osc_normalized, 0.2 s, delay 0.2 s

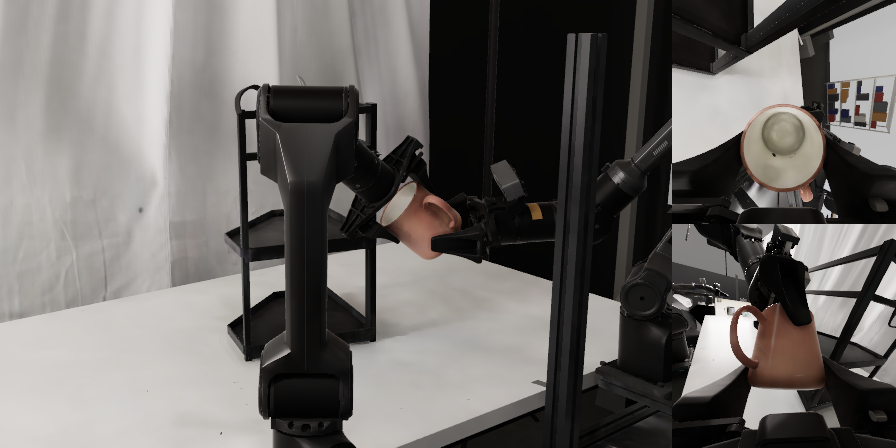R 201 -66 215, 54 84 -6, 83 -51 23, 82. L 219 -27 244, 8 -79 -61, -16 -61 78, 83. Camera -683 754 520, 79 -57 -24, -59 -81 0

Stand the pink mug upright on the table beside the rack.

[0.003, -0.002, -0.001, 0.005, 0.008, -0.002, -0.32, -0.006, -0.007, 0.055, 0.026, -0.041, 0.014, -0.31]
